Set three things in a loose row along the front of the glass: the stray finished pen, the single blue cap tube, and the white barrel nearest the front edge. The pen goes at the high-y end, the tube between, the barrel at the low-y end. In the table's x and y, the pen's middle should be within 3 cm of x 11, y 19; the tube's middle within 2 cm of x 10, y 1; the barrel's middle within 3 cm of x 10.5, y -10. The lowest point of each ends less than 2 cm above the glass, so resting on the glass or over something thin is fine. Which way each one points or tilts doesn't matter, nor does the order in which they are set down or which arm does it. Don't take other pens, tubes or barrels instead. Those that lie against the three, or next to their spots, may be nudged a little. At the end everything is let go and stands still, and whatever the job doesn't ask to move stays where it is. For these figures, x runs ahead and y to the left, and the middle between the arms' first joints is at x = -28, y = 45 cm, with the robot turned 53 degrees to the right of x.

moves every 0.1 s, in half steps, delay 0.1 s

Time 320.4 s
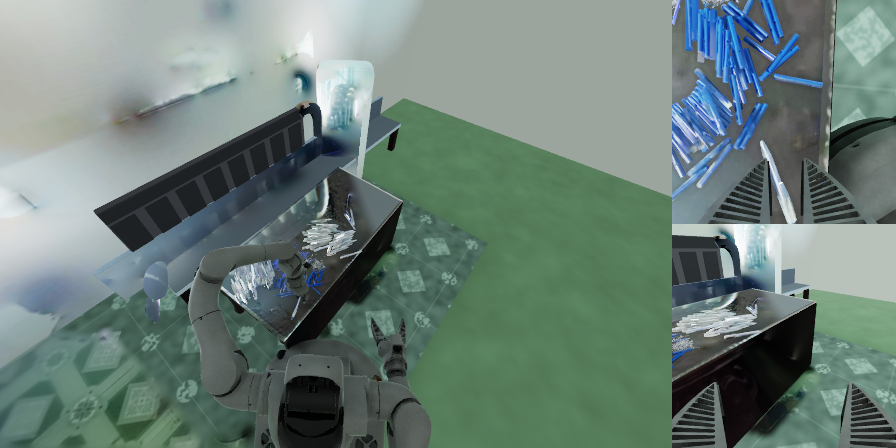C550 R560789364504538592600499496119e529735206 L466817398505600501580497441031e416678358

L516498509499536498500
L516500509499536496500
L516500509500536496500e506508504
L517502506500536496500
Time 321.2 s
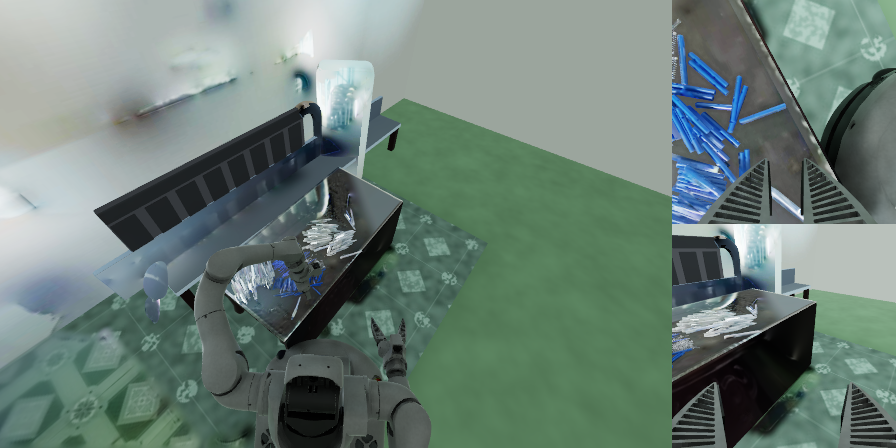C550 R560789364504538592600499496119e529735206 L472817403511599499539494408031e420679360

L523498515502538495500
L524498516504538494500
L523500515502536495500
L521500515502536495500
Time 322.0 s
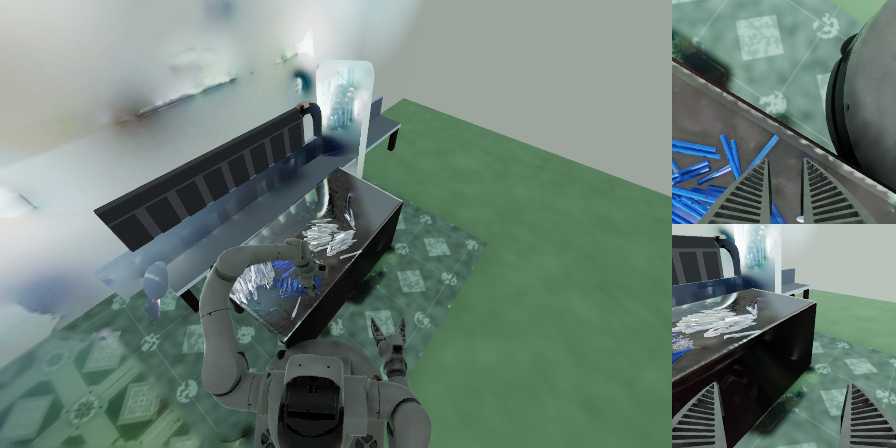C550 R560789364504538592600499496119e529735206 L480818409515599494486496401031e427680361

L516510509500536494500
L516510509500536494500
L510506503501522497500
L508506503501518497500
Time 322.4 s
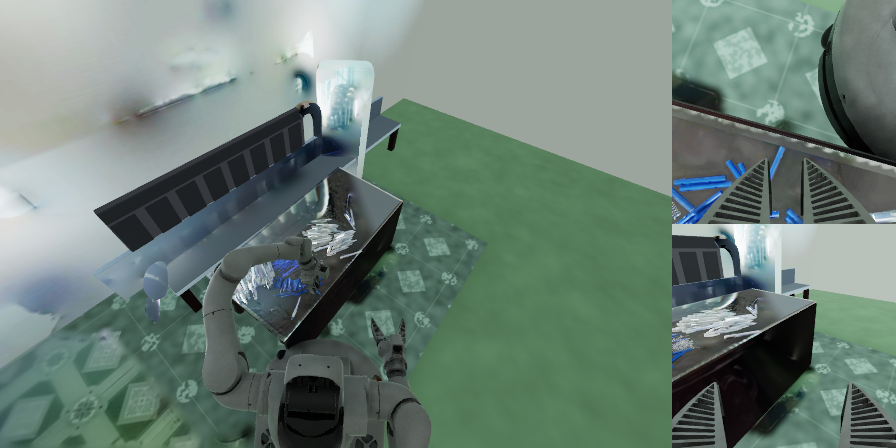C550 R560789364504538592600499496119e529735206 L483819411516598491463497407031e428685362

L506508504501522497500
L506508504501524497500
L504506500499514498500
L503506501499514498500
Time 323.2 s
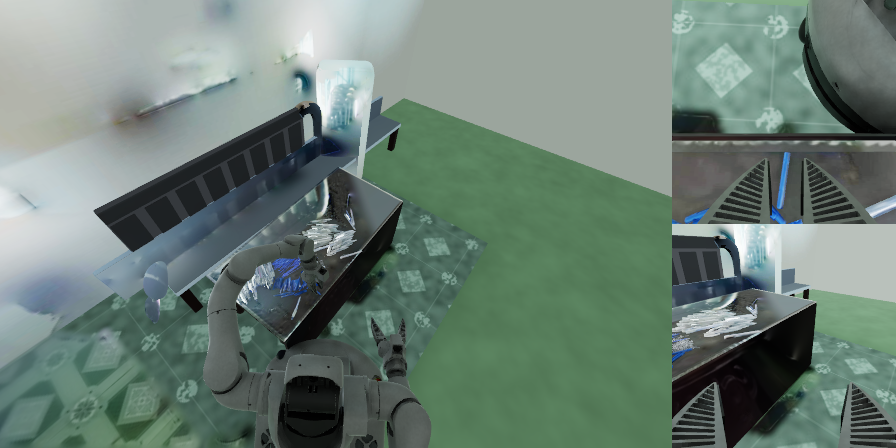C550 R560789364504538592600499496119e529735206 L485822412517598487440500420031e432690364

hold
hold
hold
L502504499503500501491
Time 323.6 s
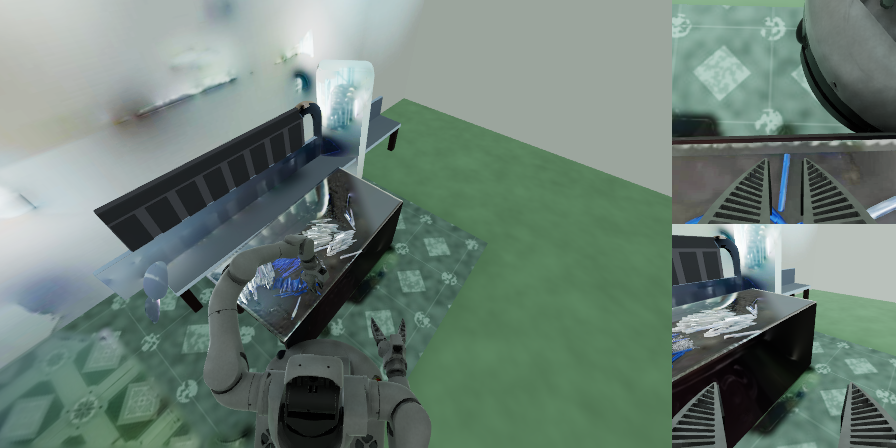C550 R560789364504538592600499496119e529735206 L485822412517598487439500421031e432691364

L502508499503500501491
L502506499500498500495
L500508500
L500510500
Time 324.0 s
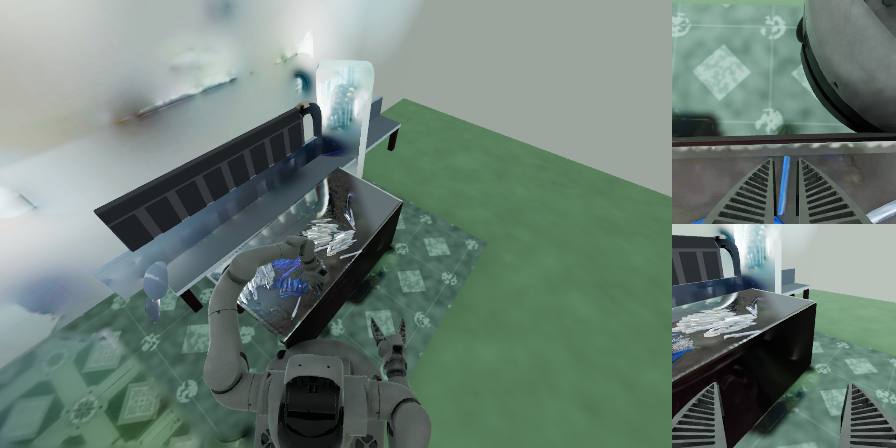C550 R560789364504538592600499496119e529735206 L486823411517598487439500421021e432691364

L501508502
L501508502
L501510502
L501508502
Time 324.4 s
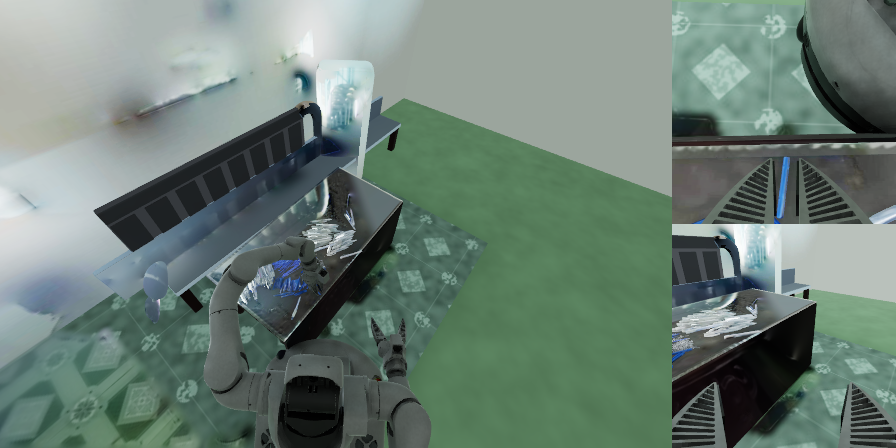C550 R560789364504538592600499496119e529735206 L486825411517598487439500421021e433692364

L501508502
L499508503
L499508503
L499508503
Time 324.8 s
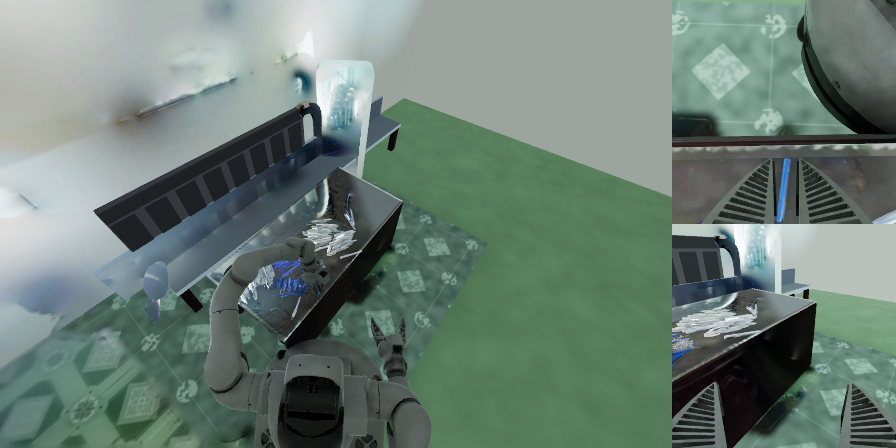C550 R560789364504538592600499496119e529735206 L486826411517598487439500421021e433693364

L501510502
L498510501
L500500500
hold
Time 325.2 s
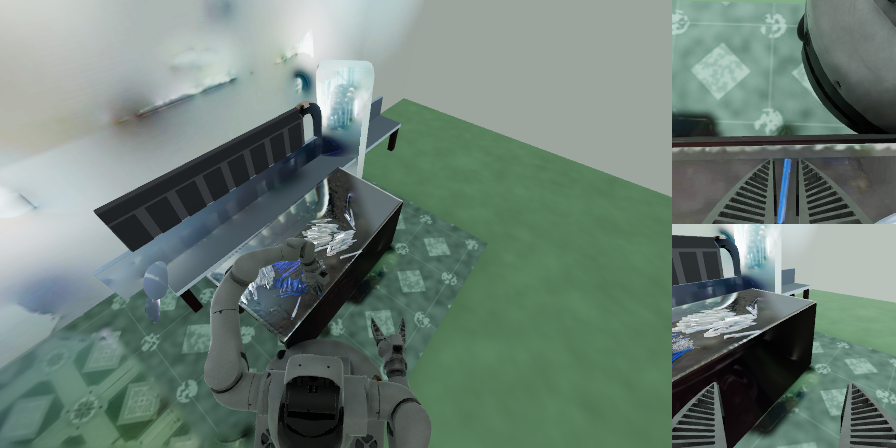C550 R560789364504538592600499496119e529735206 L486827412517598487439500421021e433694364

L500498500
hold
L498500501500500500479
L496500501500500500479
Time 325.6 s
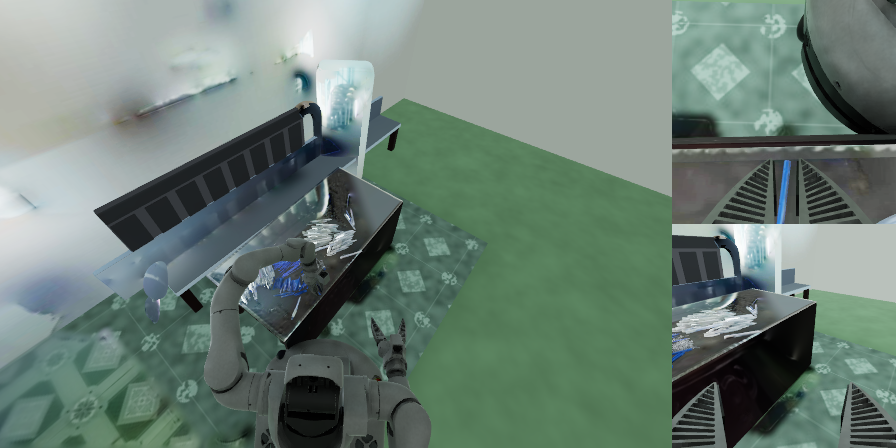C550 R560789364504538592600499496119e529735206 L486827411517598487439500421013e433694364

L497500503500500500495
hold
hold
hold
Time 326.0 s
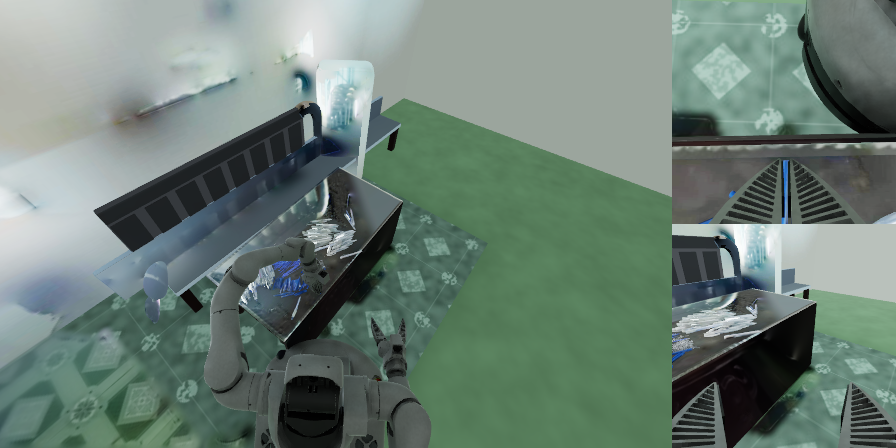C550 R560789364504538592600499496119e529735206 L486827412517598487439500421005e433693364

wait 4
L502490499
L503480501
L506474509500486500496
L510472513500474500496
L508476516502468499496
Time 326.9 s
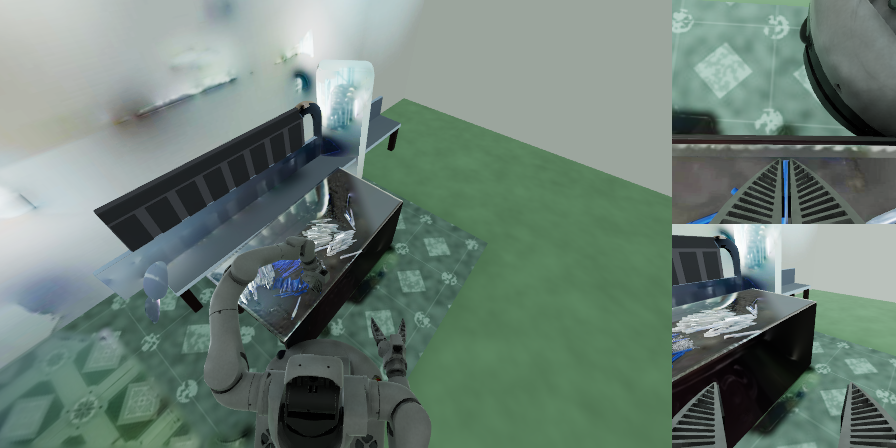C550 R560789364504538592600499496119e529735206 L486824412517598487443499418005e433691364

L508480516502464499496
L507484517500462500496
L507488517500462500496
L506492515501462502496
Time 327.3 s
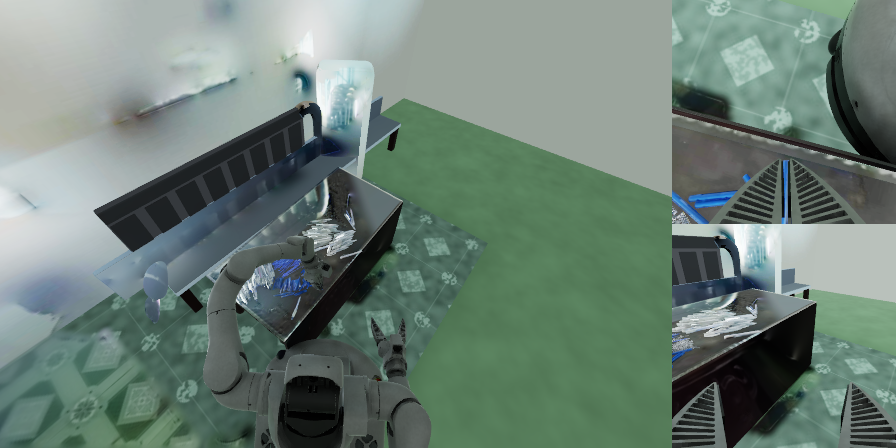C550 R560789364504538592600499496119e529735206 L488821415520598492466500406005e431688363

L505492513501462502496
L505492513500462500496e487500499
L503494514500464500496e487504499
L499502509498462501496
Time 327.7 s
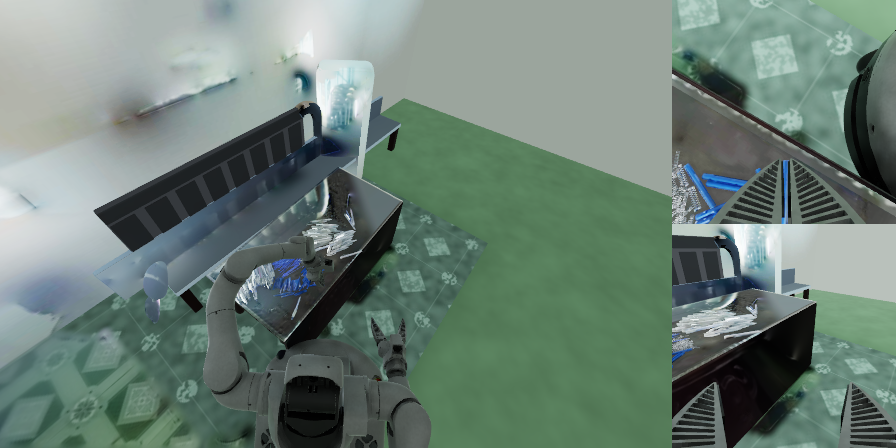C550 R560789364504538592600499496119e529735206 L490819418521598498492500400005e430687363

L504502509501462502496
L502502510501464502496
L502504506498464501496
L501504508498462501496
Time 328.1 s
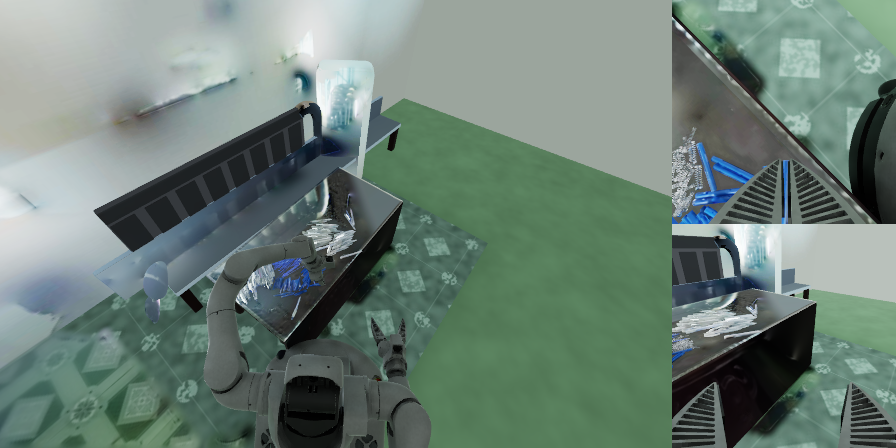C550 R560789364504538592600499496119e529735206 L491819421521598504518500402005e429688363

L500504511499462503496
L501506508499462503496
L501508508499464503496e501530504
L498512507499464503496
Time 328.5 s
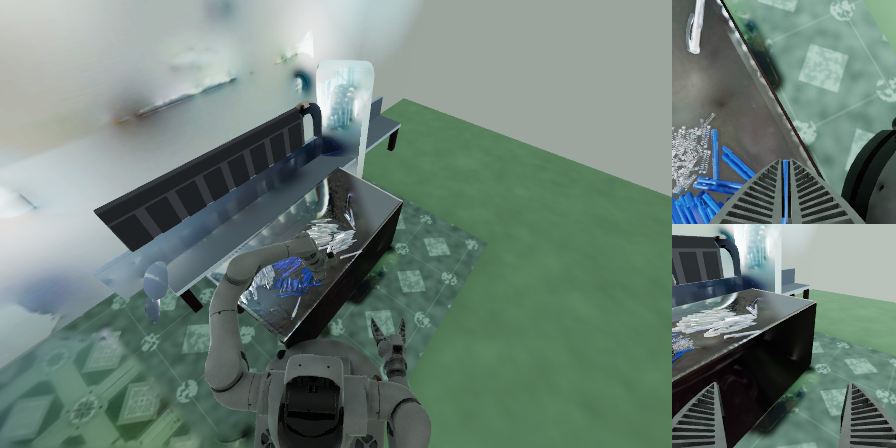C550 R560789364504538592600499496119e529735206 L493818424519598510544500410005e430692364

L500516504498462501496
L500518504498464501496
L500518506497464503496e522516502
L503520507497470503496e529508502
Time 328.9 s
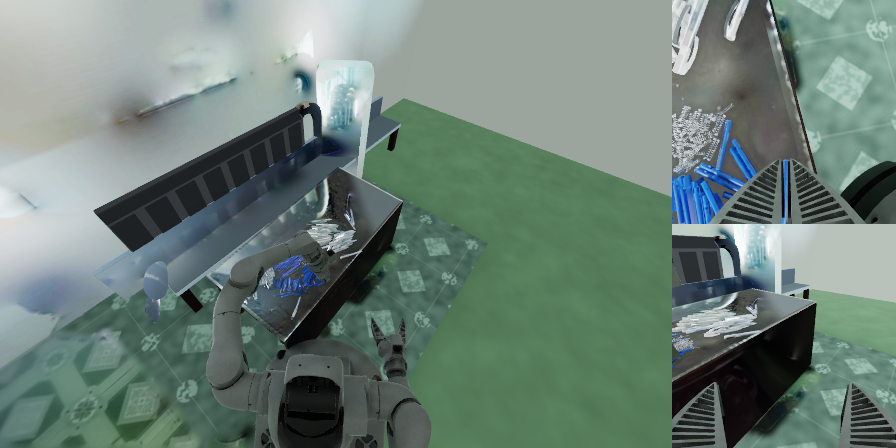C550 R560789364504538592600499496119e529735206 L494820425516598514566500425005e431698365

L508512516502478499496
L506512510502484499496
L501510504500492500496e515498500
L503508503e517492500
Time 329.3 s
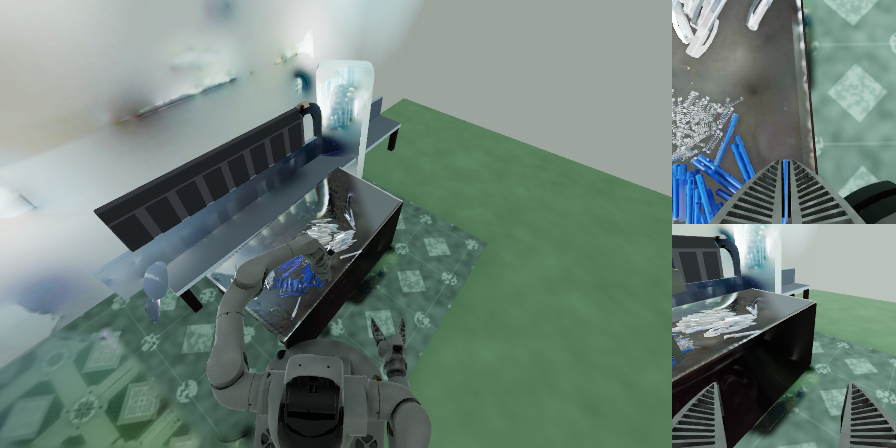C550 R560789364504538592600499496119e529735206 L494824427513598516577500436005e434700365

L507498508
L505504507
L501508504
L503510501
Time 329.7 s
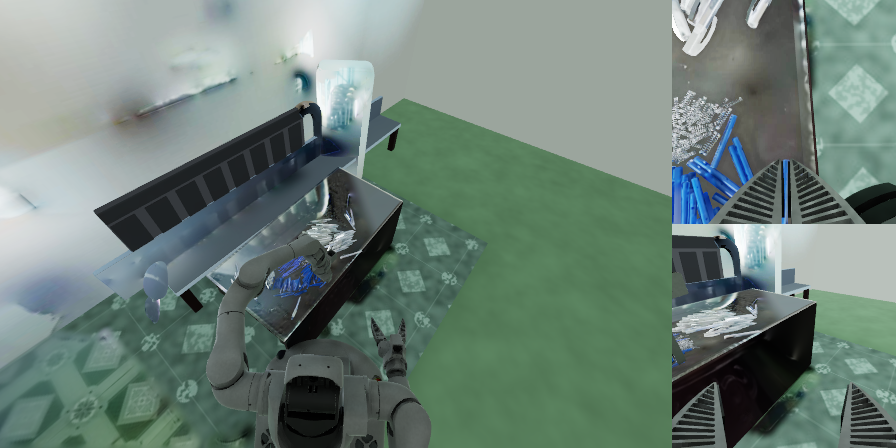C550 R560789364504538592600499496119e529735206 L495825428513598516577500436005e437700365

L501506502
L501502502500500500514e511490500
L500500500500500500508e510488498
L503494503500500500506
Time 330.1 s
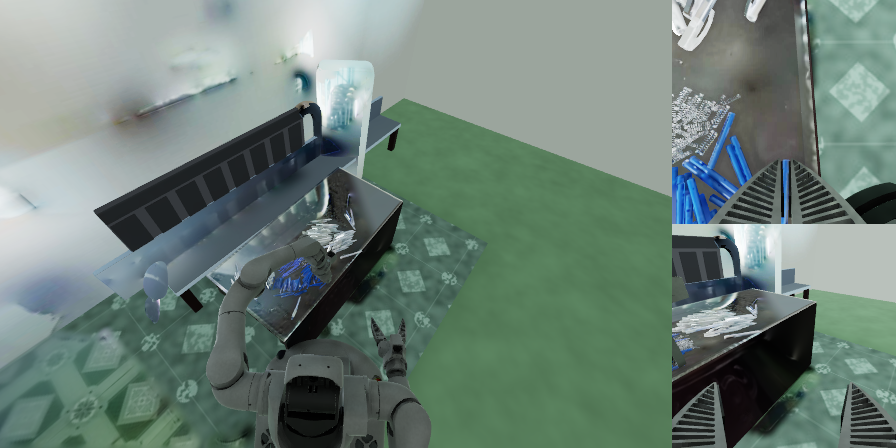C550 R560789364504538592600499496119e529735206 L494827428513598516577500436009e438700365

L505494502
L503496501
hold
hold
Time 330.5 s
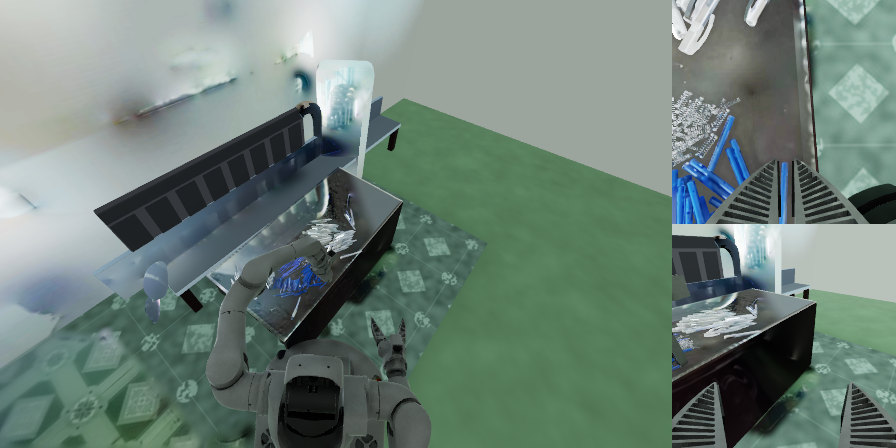C550 R560789364504538592600499496119e529735206 L495826428513598516577500436012e439699365

hold
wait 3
L501486502
L501472504
L517460528507500495519
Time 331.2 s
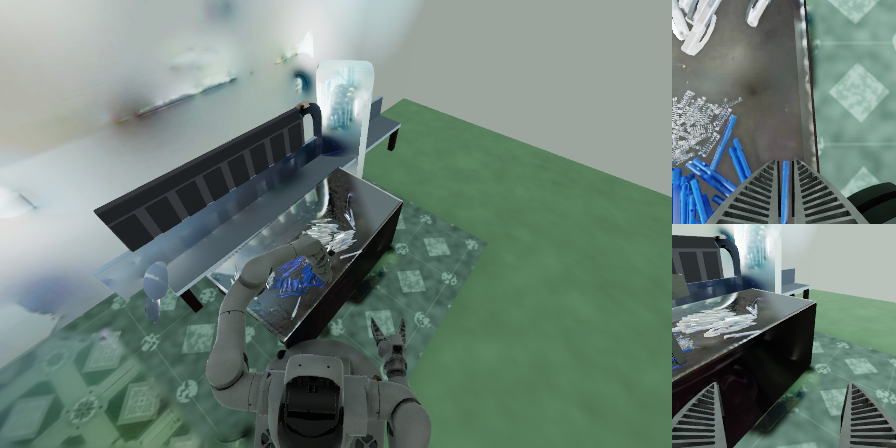C550 R560789364504538592600499496119e529735206 L495825428513598515577500436012e439698365

L528454549512500491519
L535466561515500488511
L537480567516498487500
L539486566516498487500
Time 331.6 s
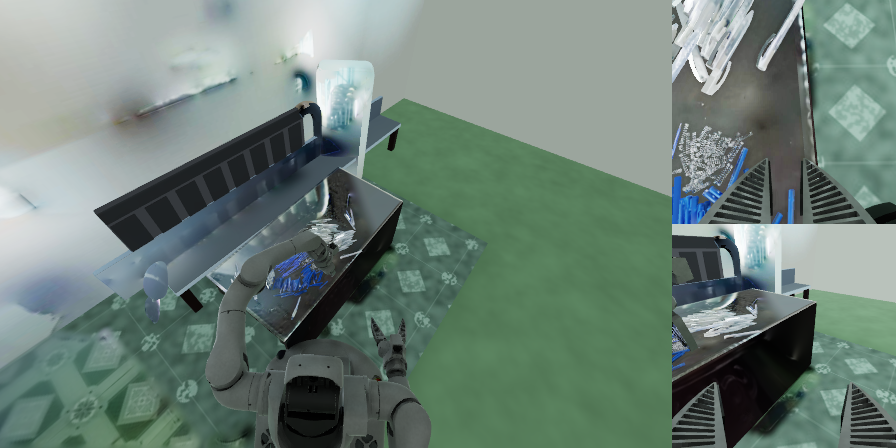C550 R560789364504538592600499496119e529735206 L500818437518596523577501436029e439696364

L540496564514500486500
L540500564516500485500
L539504562516500487500
L539510560516500487500
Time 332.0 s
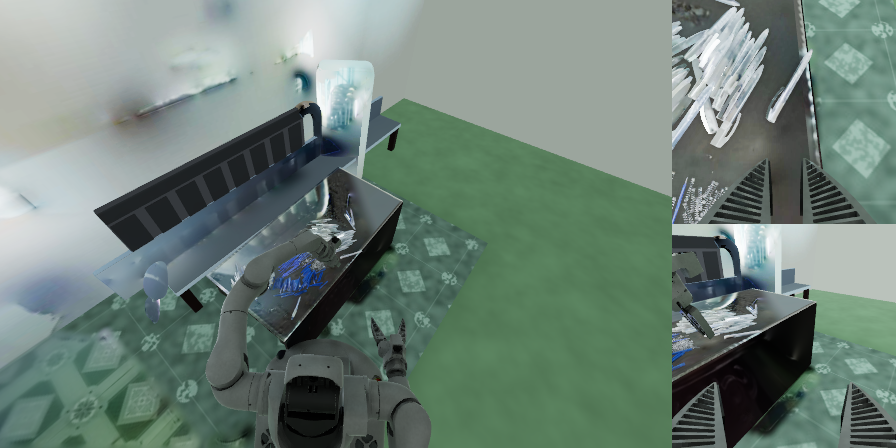C550 R560789364504538592600499496119e529735206 L508816451527590533577501436029e442699364

L535514555515500488500
L530514544511500489500
L525510535509500490500
L517508521506500493500e504524499
